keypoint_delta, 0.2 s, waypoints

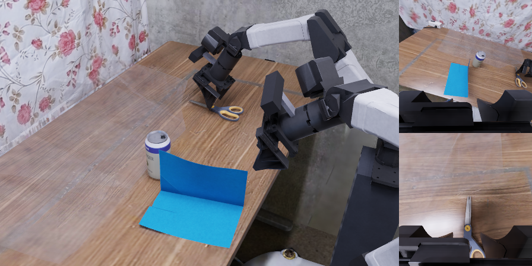R 53 692 1169, -43 87 25, 51 0 86, 69. L 128 531 675, -76 59 27, 22 -16 96, 61. Camera 732, 0 57 82, 100 0 0

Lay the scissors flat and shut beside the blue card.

R504517505504501503501502494 L500500499500502497501501506
